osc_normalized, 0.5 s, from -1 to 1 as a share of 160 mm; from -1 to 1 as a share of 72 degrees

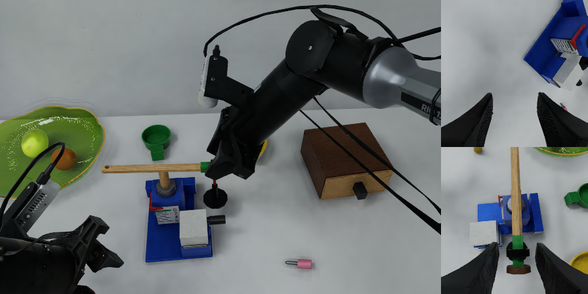R 371 35 138, 5 58 -81, 100 -7 1, 40. L 220 185 92, 34 -35 -87, 62 -61 49, 47. Camera 8 25 540, 69 0 -72, -3 -100 -3

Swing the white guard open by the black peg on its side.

[-0.274, -0.164, -0.027, -0.202, -0.266, -0.086, 0.16, 0.000, 0.000, 0.000, 0.000, 0.000, 0.000, 0.05]
